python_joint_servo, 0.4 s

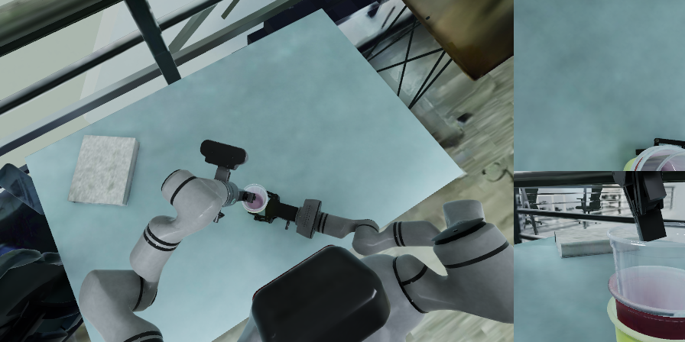R joints -7 98 -157 -85 -124 26 145, 281 -55 29, 72 60 -34, 64 -77 1, 56. L joints -67 -108 107 87 121 98 -202, 311 -29 138, 6 -28 -96, -76 -64 14, 4. Camera 167 14 855, 24 -14 -96, -52 -86 0
right.servo_j([-0.121, 1.707, -2.746, -1.487, -2.170, 0.456, 2.525])
right.gripper.move(0.056)
left.servo_j([-1.170, -1.893, 1.870, 1.526, 2.118, 1.717, -3.520])
left.gripper.move(0.004)

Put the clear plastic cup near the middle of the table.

right.gripper.move(0.053)
left.servo_j([-1.298, -1.824, 1.758, 1.535, 2.012, 1.841, -3.582])
left.gripper.move(0.002)
